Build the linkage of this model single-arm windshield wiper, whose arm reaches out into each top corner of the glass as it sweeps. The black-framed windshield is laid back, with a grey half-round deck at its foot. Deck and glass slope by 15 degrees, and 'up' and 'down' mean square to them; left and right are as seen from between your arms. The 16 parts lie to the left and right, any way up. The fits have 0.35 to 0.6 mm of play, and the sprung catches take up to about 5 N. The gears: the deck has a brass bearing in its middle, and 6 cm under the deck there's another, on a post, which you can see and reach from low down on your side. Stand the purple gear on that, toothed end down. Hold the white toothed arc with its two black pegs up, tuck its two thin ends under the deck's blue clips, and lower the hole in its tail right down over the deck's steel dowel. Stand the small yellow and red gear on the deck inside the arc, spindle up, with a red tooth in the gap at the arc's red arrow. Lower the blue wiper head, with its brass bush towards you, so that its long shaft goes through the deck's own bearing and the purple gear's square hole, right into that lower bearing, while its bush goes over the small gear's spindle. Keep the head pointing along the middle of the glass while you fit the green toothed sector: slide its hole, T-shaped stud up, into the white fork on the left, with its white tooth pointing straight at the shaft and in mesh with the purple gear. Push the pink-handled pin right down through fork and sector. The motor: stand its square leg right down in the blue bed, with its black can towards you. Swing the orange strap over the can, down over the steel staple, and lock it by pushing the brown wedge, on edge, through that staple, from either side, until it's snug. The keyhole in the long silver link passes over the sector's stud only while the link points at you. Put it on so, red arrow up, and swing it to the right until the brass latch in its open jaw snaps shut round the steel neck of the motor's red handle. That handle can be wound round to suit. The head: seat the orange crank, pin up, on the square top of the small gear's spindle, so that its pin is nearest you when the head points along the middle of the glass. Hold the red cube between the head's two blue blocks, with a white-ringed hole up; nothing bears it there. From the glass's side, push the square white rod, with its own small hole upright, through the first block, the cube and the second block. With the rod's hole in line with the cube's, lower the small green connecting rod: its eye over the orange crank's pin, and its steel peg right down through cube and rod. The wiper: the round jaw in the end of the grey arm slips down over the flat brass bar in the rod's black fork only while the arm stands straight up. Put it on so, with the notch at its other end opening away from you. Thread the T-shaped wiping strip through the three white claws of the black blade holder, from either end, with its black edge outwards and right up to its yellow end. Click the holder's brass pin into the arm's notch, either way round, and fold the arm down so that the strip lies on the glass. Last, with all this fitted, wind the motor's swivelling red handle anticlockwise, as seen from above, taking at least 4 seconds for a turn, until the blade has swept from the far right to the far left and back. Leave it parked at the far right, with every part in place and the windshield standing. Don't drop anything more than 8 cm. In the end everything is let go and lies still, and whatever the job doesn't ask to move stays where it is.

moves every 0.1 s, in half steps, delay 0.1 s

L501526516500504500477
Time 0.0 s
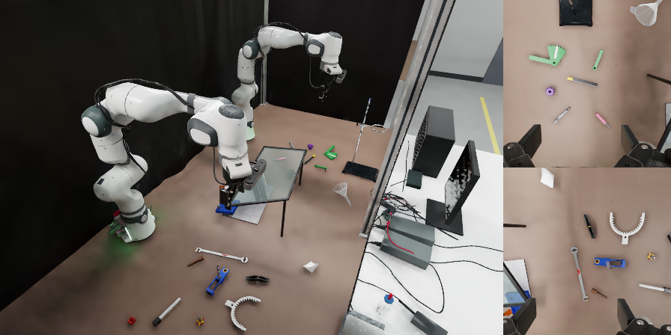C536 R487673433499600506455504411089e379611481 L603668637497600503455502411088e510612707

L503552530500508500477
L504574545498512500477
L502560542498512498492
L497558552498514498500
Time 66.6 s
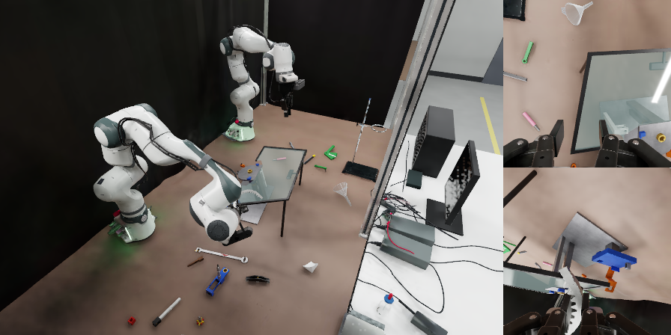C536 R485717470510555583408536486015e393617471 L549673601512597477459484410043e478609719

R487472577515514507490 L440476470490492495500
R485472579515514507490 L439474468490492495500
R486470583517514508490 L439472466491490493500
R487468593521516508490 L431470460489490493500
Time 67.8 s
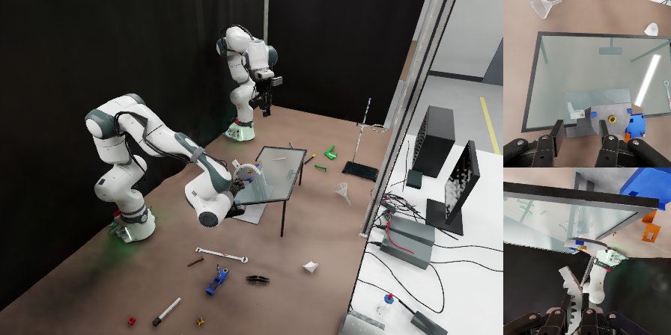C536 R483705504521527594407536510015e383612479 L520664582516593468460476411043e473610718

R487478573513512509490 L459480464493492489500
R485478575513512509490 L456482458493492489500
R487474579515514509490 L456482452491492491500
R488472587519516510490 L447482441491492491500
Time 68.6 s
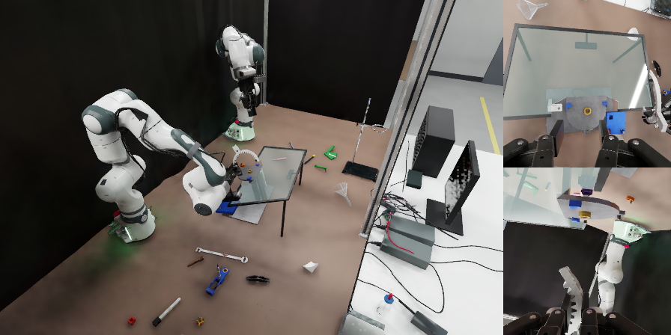C536 R482699525528510595408532524015e377610484 L502659571522590463462473412043e473610715

R496496504499504508490 L459488444490494495500
R496498504497504508490 L455490442490494495500
R496498504497504508490 L456490438488494495500
R496496504499504506490 L444490429488492495500
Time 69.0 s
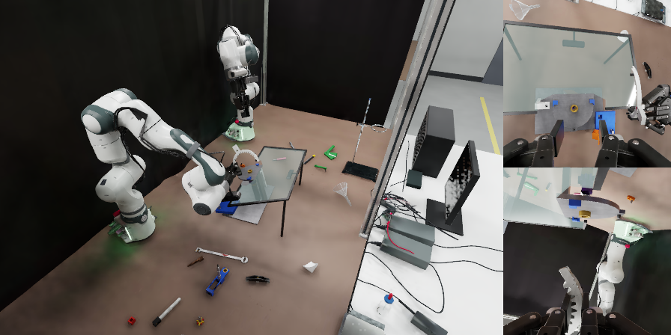C536 R482699525529511595408531525015e376610485 L493657565525588461462472412043e476610710

R493496505 L455494442490494497500
R495498506 L452496437490494499500
L452498433490494499500
L441500426490494497500
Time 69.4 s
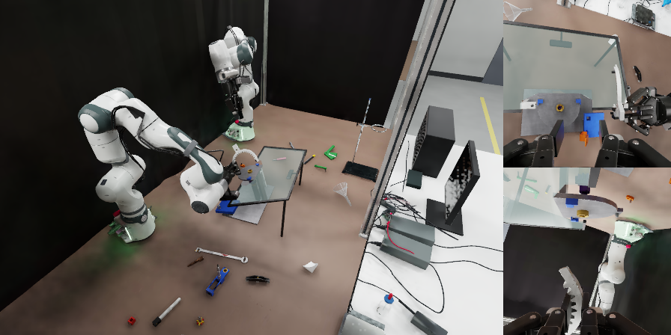C536 R481698526530511595408529526015e374610485 L486656557529586457463469412043e482610704

L445502439492498501500
L448518435493498505500
L462528436494498503500
L467532439492498501500
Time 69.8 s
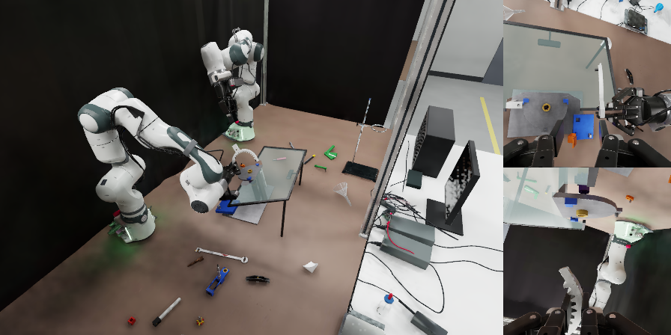C536 R481698526531511595408529526015e373610486 L480656549531584455463467413043e493613694

L469528449494498499500
L480526460494498499500
L489522469494496497500
L496518476494496497500
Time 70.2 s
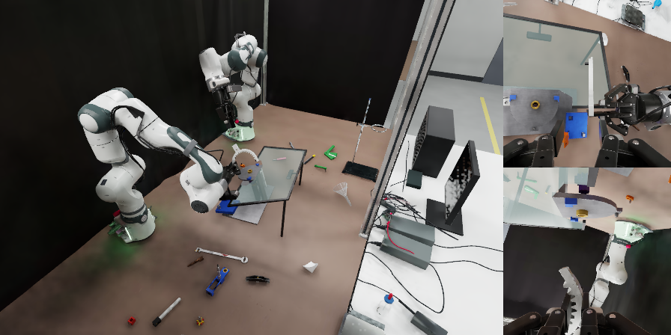C536 R481698526531511595408529526015e373610486 L478661543530584455464466413043e497616686

L498516478494496497500
L496514480494498497500
L494514477492498495500
L492514477492498495500
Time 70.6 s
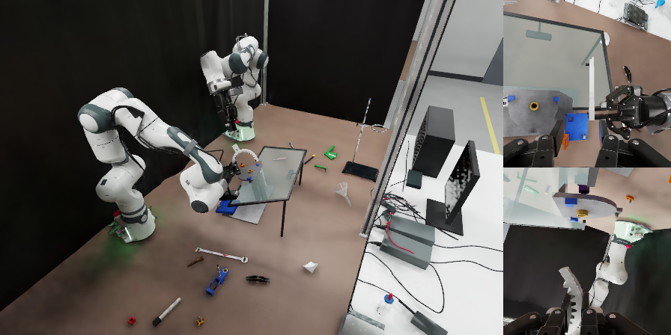C536 R481698526531511595408529526015e373610485 L479663542530584456465467413043e499617684

L490512477492498497500
L486508479492500497500
L486504481492500497500
L486500483492500497500
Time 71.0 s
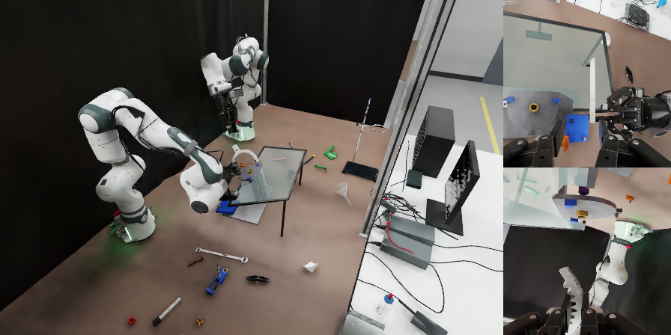C536 R481698526531511594408528527015e374610485 L480665541530585456465467412043e499618683

L486500483492500497500
L486498483492500497500
L486500483492500497500
L485500487492500497500
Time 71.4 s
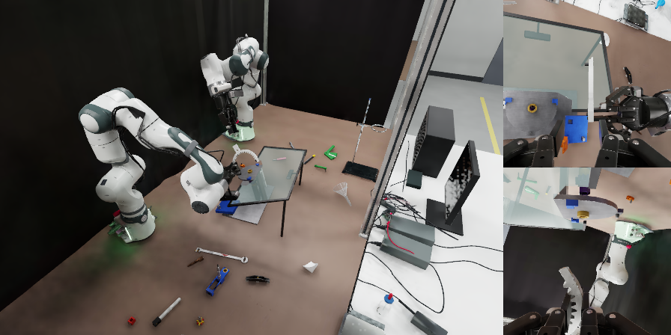C536 R481698526531511594408529526015e374610485 L480665540531584455464466413043e499618683

L491502491
L496500496
hold
L504500502
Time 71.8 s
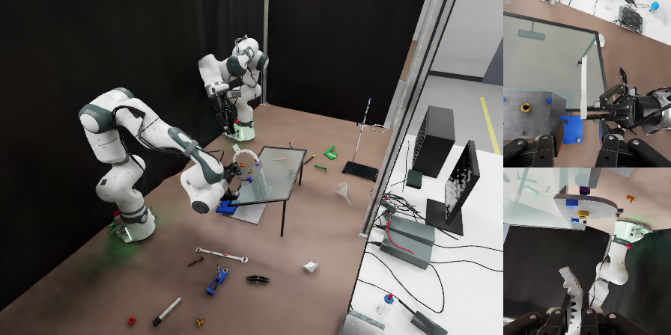C536 R481698526531511595408529526015e374610485 L478665538531582453464464414043e499618682

L504500502
L502500502
L502500504
L502500504
L502500504
L502500504
L502500504
L502500504
L502500504
L502500504
L502500504
L502498504
L502498504
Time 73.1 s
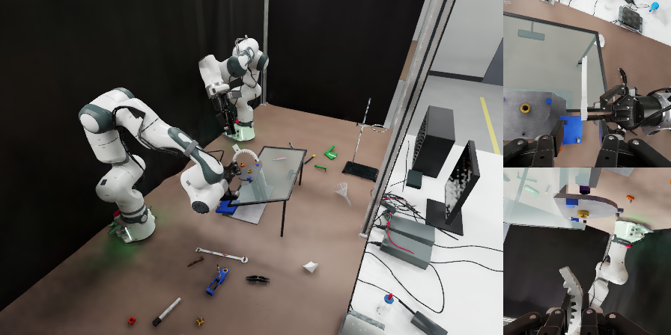C536 R481698526530511595408529526015e374610485 L478666538531582453464464414043e499618682

L502496504
L500496504
L507512495
L509528485
L512530483
L512536475
L511536471
L507538469
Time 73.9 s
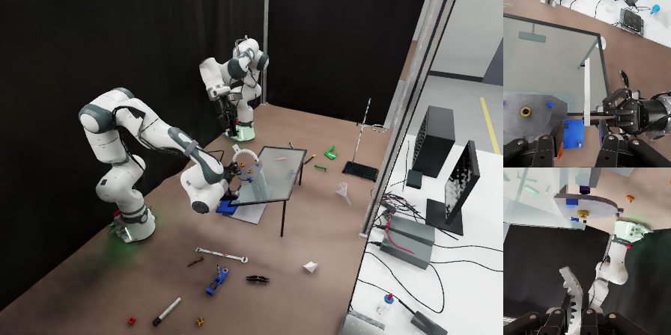C536 R481698526530511595408529526015e374610485 L480668538533582453464464414043e499618682

L501536470
L497534470
L495532471
L495530471
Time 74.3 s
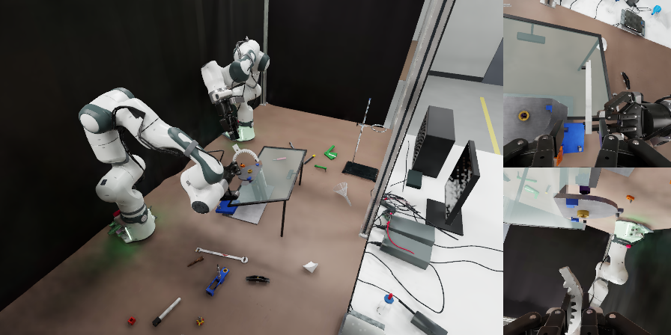C536 R481698526530511595408529526015e374610485 L482671536533581453464464414043e500619681

L495530471
L495530471
L495528471
L492524473
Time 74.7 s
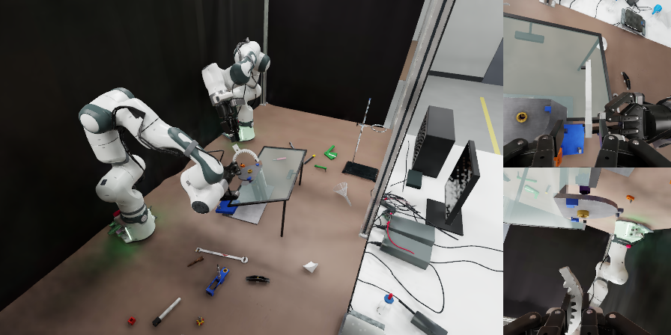C536 R481698526530511595408529526015e374610485 L483673535533581452464464414043e501620680

L492520477
L490516477
L490514479
L490514479
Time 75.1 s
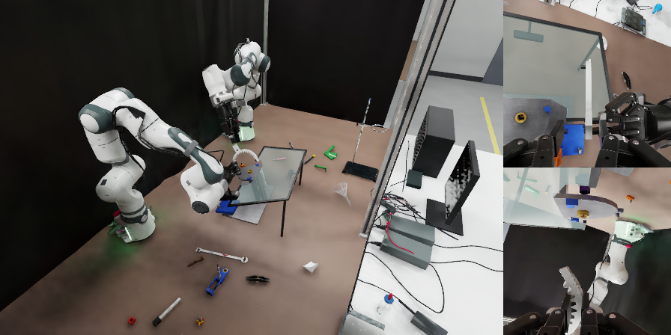C536 R481698526530511595408529526015e374610485 L483675535533582453464464414043e501621679

L492512479
L494508481
L497504488
L501500494
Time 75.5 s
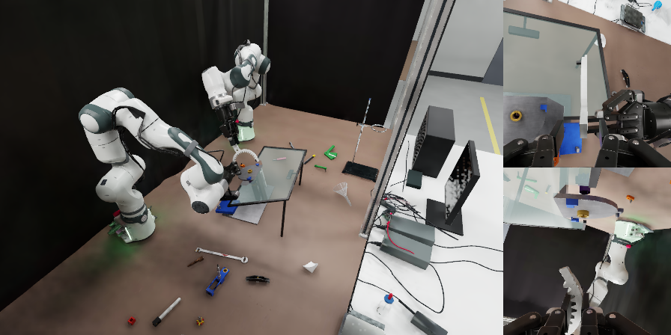C536 R481698526530511595408529526015e374610485 L482677532532582452464464414043e502622677

L502496502
L503494506
L501494508
L501496508
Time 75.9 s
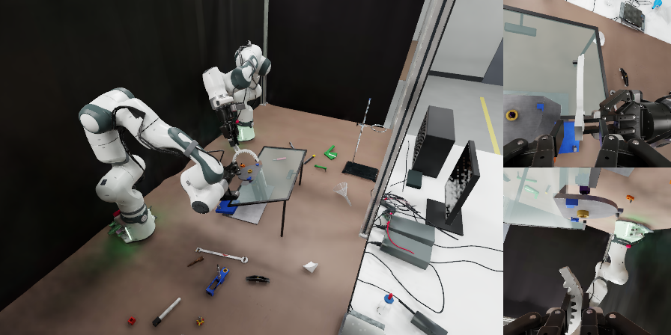C536 R481698526530511595408529526015e374610485 L482677531531582452465463414043e502623675

L501496508
L503496508
L503496506
L503496506
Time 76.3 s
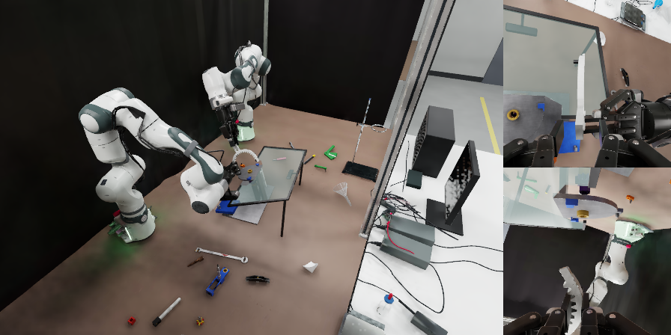C536 R481698526530511595408529526015e374610485 L482677531531582453465464414043e502623675

L503496506
L503496506
L503496506
L502498504
L502502504
L502504504
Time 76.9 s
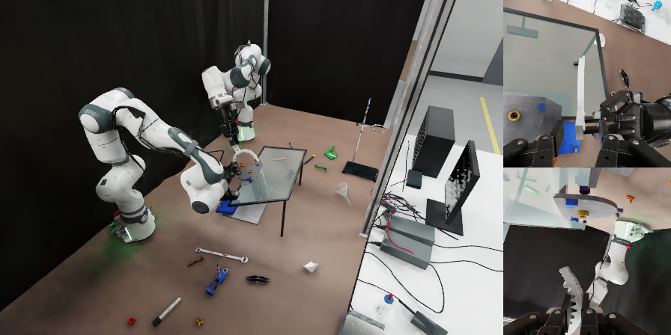C536 R481698526530511595408529526015e374610485 L482676532532582452464464414043e502623676

L502506504
L502504502
L500504502
hold
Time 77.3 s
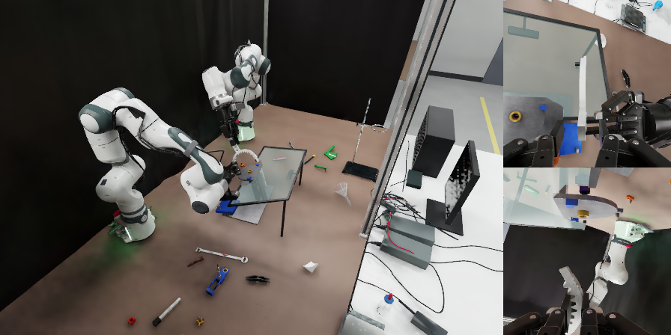C536 R481698526530511595408529526015e374610485 L482676532532582453464465414043e502622676

hold
hold
hold
hold
hold
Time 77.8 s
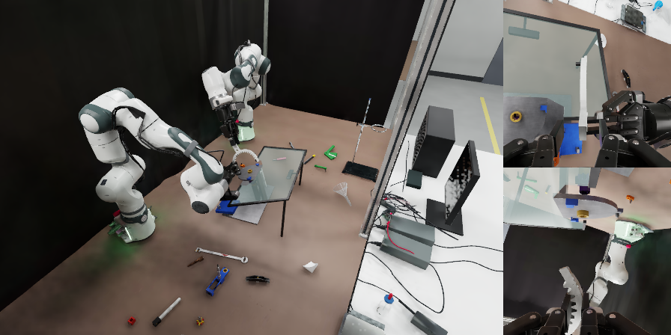C536 R481698526530511595408529526015e374610485 L482676532532582453464465414043e502622676

L498502500502500502460
L498502500502498502460
L498502500502498502460
L498500500502498502473
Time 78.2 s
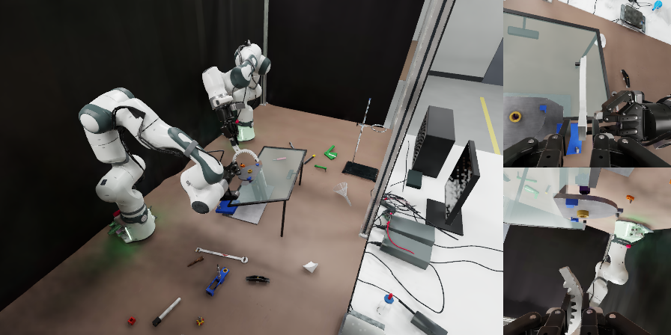C536 R481698526530511595408529526015e374610485 L482676532532582453464464414019e502622676

L498502500502498502489
L498502500502498502493
L498500500502498502493
L498500500502498502493
hold
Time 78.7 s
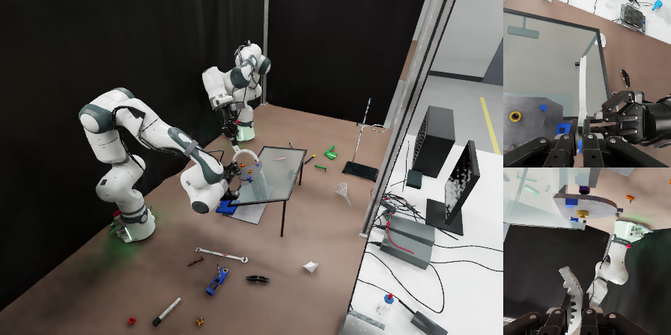C536 R481698526530511595408529526015e374610485 L482676532532582453464464414008e502622676

hold
hold
hold
hold
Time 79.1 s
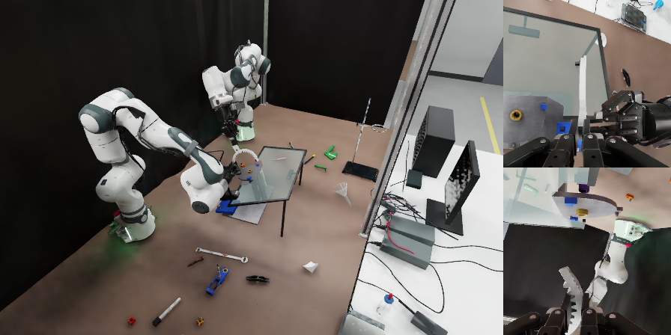C536 R481698526530511595408529526015e374610485 L482676532532582453465464414008e502622676

R502502496 L500504498
R502502496 L500504498
R502502496 L500504498
R502502496 L500504498
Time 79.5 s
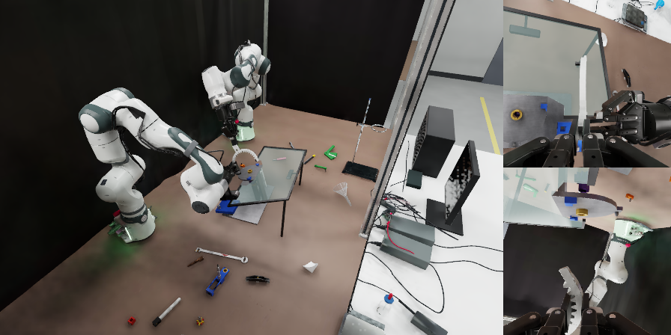C536 R481698526530511595408529526015e374610485 L482676532532583454465465413008e502622676

R502502496 L500504498
hold
hold
hold
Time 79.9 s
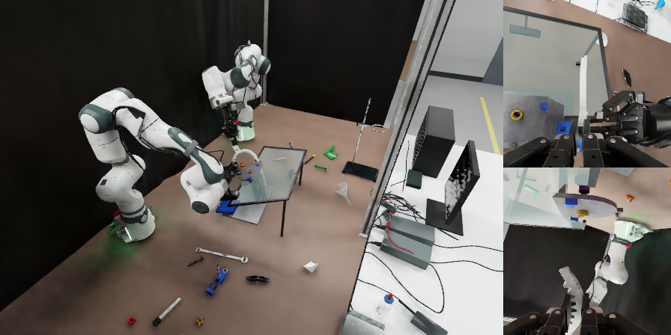C536 R481698526530511595408529526015e374610485 L482676532532583454465465413008e502623676

R500500498498500500526
R500498498498500500526
R500498500500500500526
R498496502500498500517
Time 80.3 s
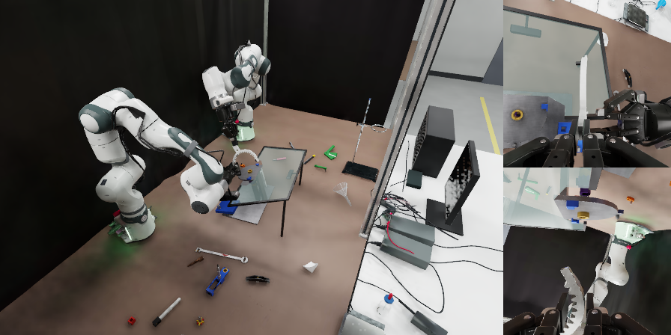C536 R481699525531512594408529527029e374610485 L482677532532583454465465413008e502623675

R495496506500498500505 L498498496
R495496508 L500498496
R495496508 L500498496
R495496508 L500498496
R495498508 L500498496
R497498508 L500498496
R497500508 L500498496
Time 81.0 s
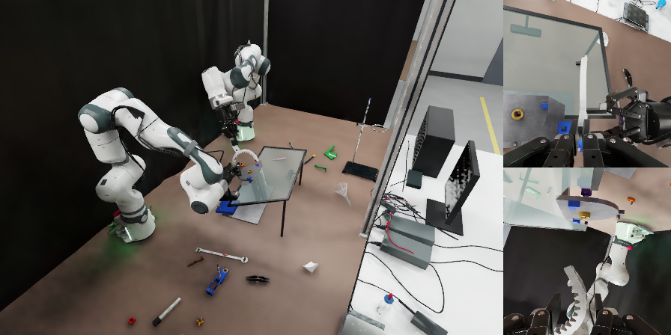C536 R481698525531512594408529527041e374610485 L482677532532583454465465413008e502623675

R498500504
R492498481
R487496463
R486492451
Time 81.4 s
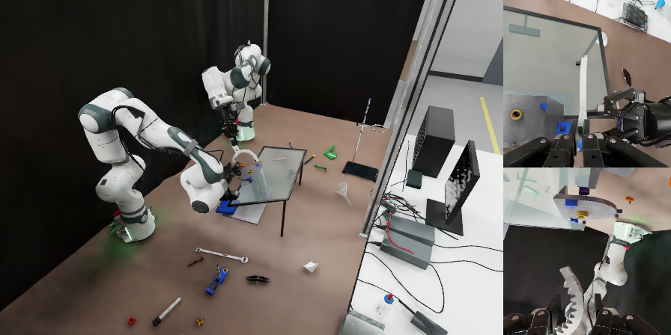C536 R480698526530512595408529525041e374610485 L482677532532583454465465413008e502623675

R490490453
R492490457
R493492463
R493494467
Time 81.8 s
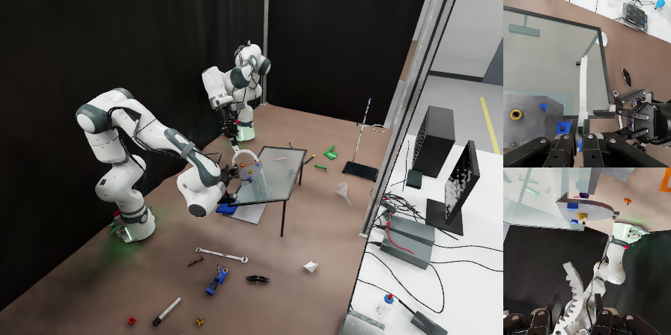C536 R478698520530512595408530525041e373610484 L482677532531583454465465413008e502623675

R495494467
R495494467
R497494470
R497492470
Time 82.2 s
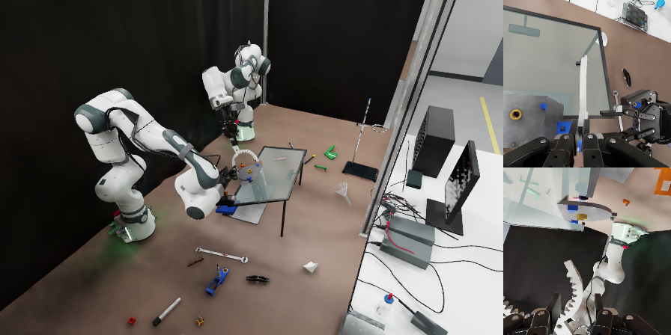C536 R477698517530512595408530525041e372610484 L482677532531583454465465413008e502623675

R497492472
R500492476
R502494482
R501494486
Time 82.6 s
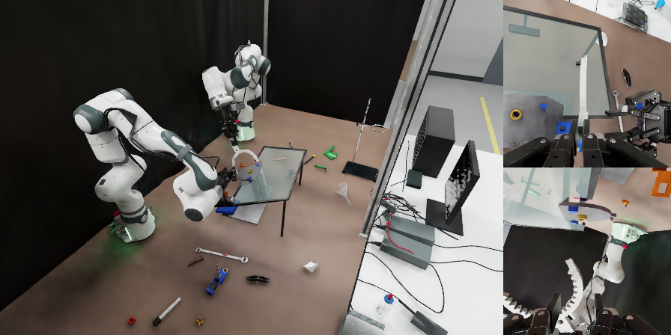C536 R477697515530512595408530525041e372610484 L482677532531583454465465413008e502623675

R501496488
R501496488
R503496488
R503496488
R503496492
R500498496
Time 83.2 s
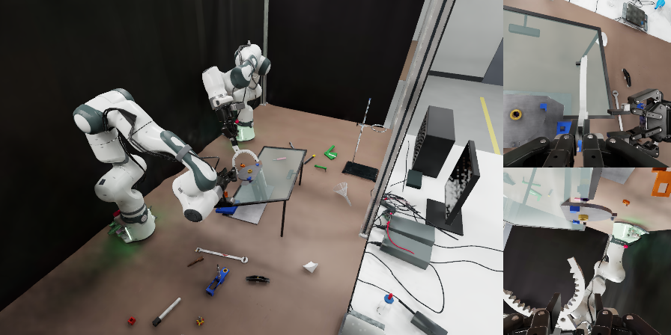C536 R477697513530512595408529526041e372610483 L482677532531583454465465413008e502623675

hold
hold
hold
R493506471490494497500 L499506510507504491493
R487508443482488496500 L496512520516506483493
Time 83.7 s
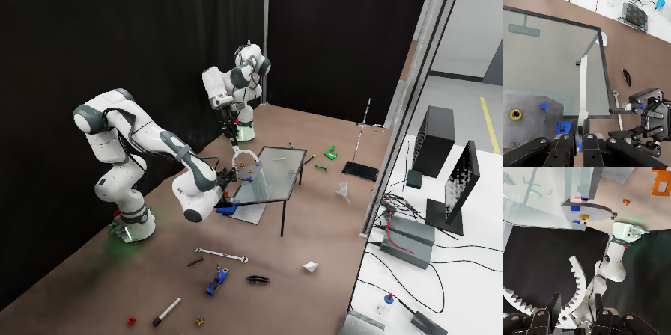C536 R476697513530512595408529526041e372610483 L482677532531583454465465413008e502623675

R485508418477484492500 L495518528522508476493
R487506406473484489500 L491518529525508472493
R489510405473482489500 L489518527525508472493
R488516411473480489500 L492516525525508472493
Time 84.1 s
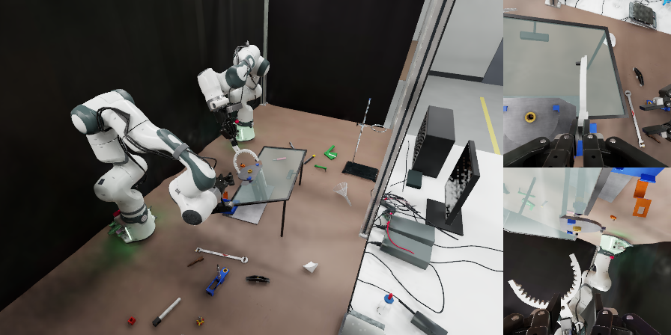C536 R472697501523524594407533515041e371610482 L481679536538583460460476411008e500624674

R490518411473478487500 L496516526527508470493
R492522411473478487500 L498516526527510470493
R492524411475478488500 L498514524527510470493
R492526409475476488500 L498514524527510472493
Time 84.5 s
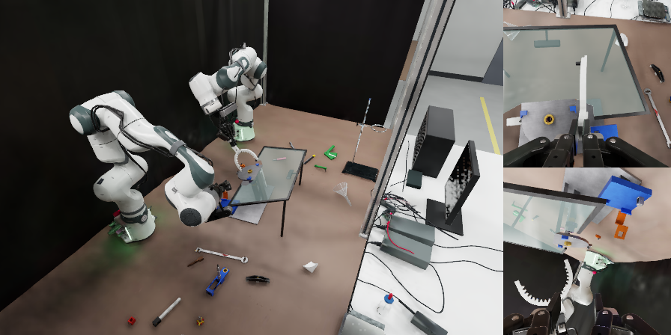C536 R469698487516539591407538501041e372610480 L480683540548582469455493411008e496626670

R492524409475476488500 L498512524529508471493
R494524409475476488500 L498510524527508470493
R494522409475474488500 L496512522527508470493
R492522409473474487500 L494512522527508470493
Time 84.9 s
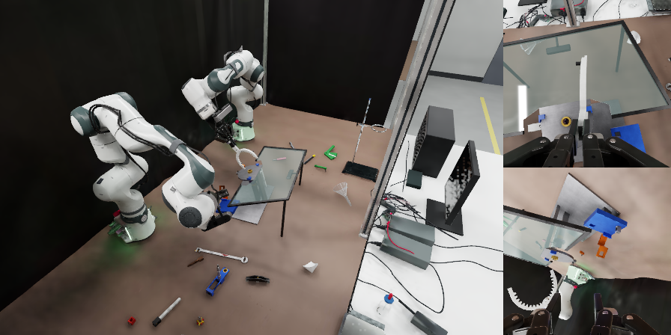C536 R465700472509552585409540486041e374610478 L479686544558578477452511413008e492629666

R492522411475474488500 L496512522529508473493
R492522409475474488500 L496510522529508473493
R492522409475474488500 L496510522529508471493
R492522409475474488500 L496510522527508470493
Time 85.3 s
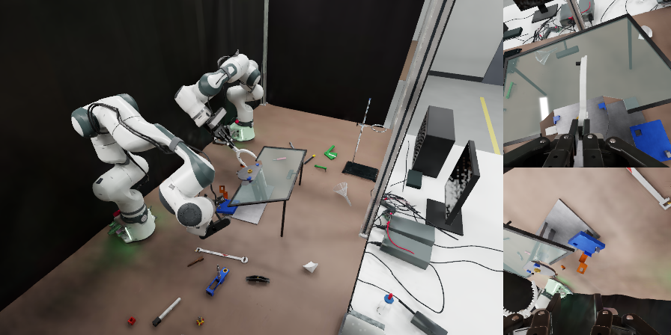C536 R462702458503564576413540470041e375611477 L478689548567572484451528418008e488632663

R494522409475472488500 L494510524527508470493
R496524407475472488500 L494510524527508470493
R498526407473474487500 L494508522527508470493
R499528405473474487500 L494510522529508471493
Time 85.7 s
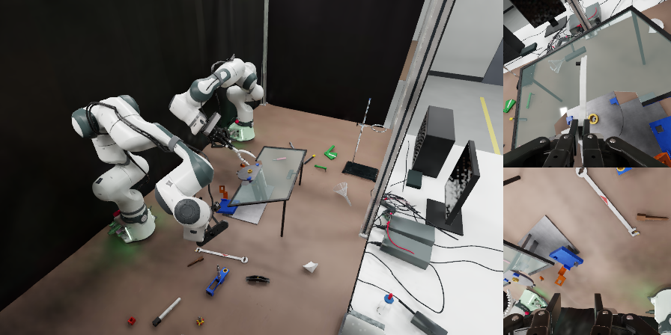C536 R458703444498575566419537456041e376611475 L477693551576564490453544424008e483636659

R499528405473474487500 L494510522529508471493
R498526407475472488500 L494512522529506471493
R498526407475472490500 L494512520527506470493
R498526407473472489500 L494512520527506470493
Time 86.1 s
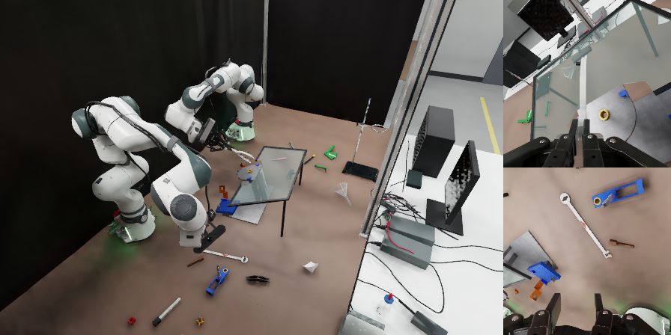C536 R455704429496585553425533442041e376612474 L476697554584554495457560432008e478641656

R498528407473472489500 L492512519527506470493
R498528407473472489500 L492512519529506471493
R496526407475472490500 L492514517529508469493
R496526409475472490500 L492512517527508468493
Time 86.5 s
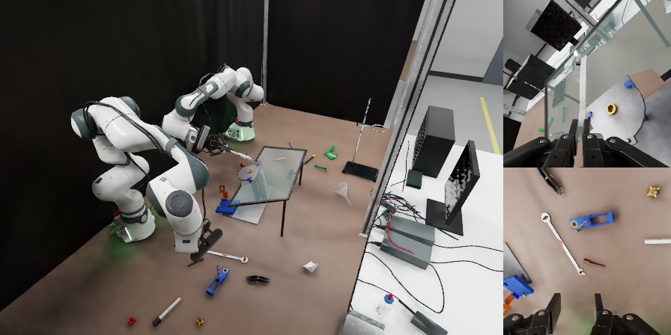C536 R452706415495592538432525431041e376612474 L474701557590543498463573442008e473646654

R496526409475470490500 L492514517527506468493
R496526407473470489500 L492514517527506468493
R496528411475470492500 L493514515527506468493
R494530411475470492500 L491514513527506468493
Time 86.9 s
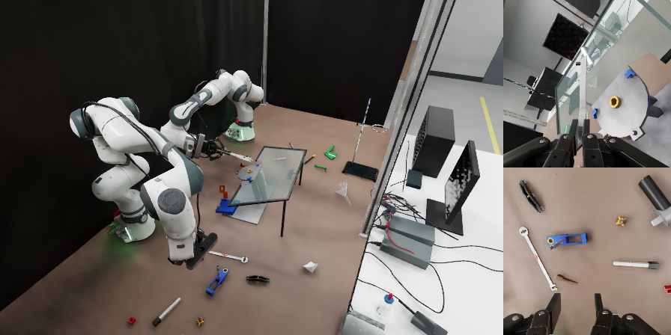C536 R449707399496597523441516421041e376612473 L473707559595531498472584453008e469651652

R492532413475470492500 L491516513529506469493
R492534415475470492500 L491516513527504468493
R497532445482476494500 L491522513531506465493
R504528474490482497500 L491528513534506461493
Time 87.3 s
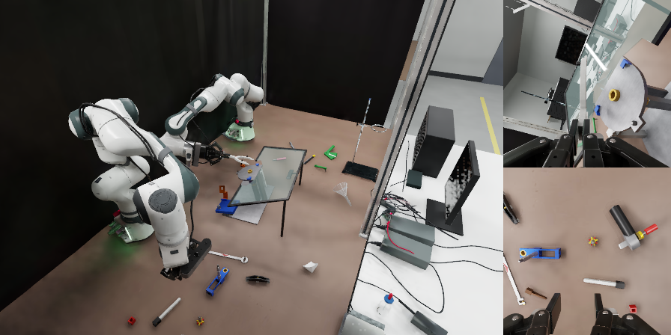C536 R446708385498600508449506414041e375612472 L471712561598518497483592466008e464657650

R510524497498486500500 L491534511536508457493
R514522505500488500500 L491536509538508455493
R514522505500488500500 L495540506534506459493
R514522505500488500500 L500538504529506465493
